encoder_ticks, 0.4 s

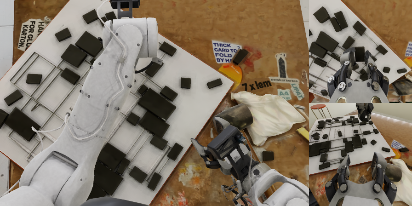R joints -82 -59 67 -105 -61 -34 22, 405 -38 99, 45 84 -31, 88 -47 0, 66. L joints 47 -101 -88 -71 105 28 -85, 567 202 79, 37 17 -91, 41 -91 0, 26. Camera 184 4 981, 27 10 -96, 35 -94 0
1115,1379,2813,849,1351,1658,2299,66,2579,900,1047,1236,3243,2369,1082,26

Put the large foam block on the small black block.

1140,1356,2797,872,1345,1655,2301,65,2619,938,1064,1164,3151,2181,1073,16
